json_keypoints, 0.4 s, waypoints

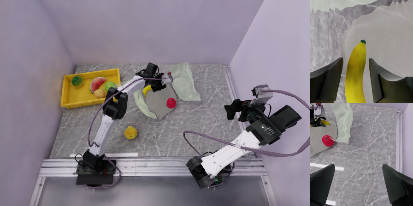R 187 -349 345, 94 16 -31, 17 -99 2, 84. L 528 -41 31, 33 -63 -70, -94 -16 -30, 47. Camera -177 8 952, 52 -1 -85, -1 -100 1
{"right": {"points": [74.2, -367.7, 381.8, 178.0, -297.7, 343.9, 195.6, -400.2, 345.5]}, "left": {"points": [487.7, 34.2, 115.4, 496.2, -46.3, 20.8, 559.0, -35.7, 40.9]}}

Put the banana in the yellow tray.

{"right": {"points": [74.0, -365.6, 382.5, 178.4, -296.1, 344.8, 195.1, -399.5, 345.9]}, "left": {"points": [486.6, 33.8, 114.9, 503.5, -45.2, 22.9, 549.3, -37.4, 37.4]}}
